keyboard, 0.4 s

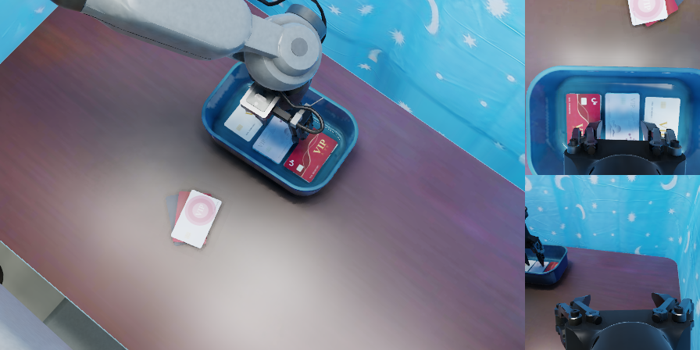R 178 864 20, 33 59 74, 91 0 -41, 89. L 29 1053 426, 1 100 0, -83 1 55, 59. Camera 1092, 0 95 31, 100 0 0

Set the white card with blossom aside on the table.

L> f10 s1 x1
